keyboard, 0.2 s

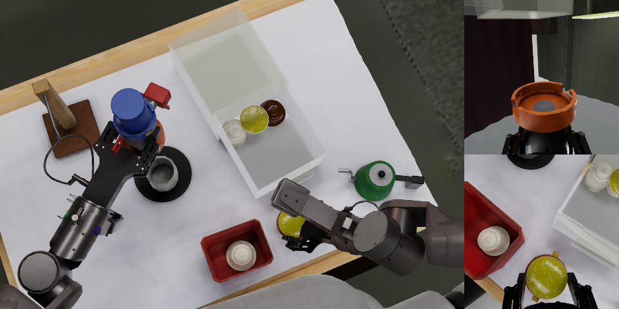R 118 1143 177, -42 87 24, 48 0 88, 58. L -145 953 299, 46 1 89, -89 0 46, 48. Camera 1214, 0 97 26, 100 0 0

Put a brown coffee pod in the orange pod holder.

R> z13 L> x14
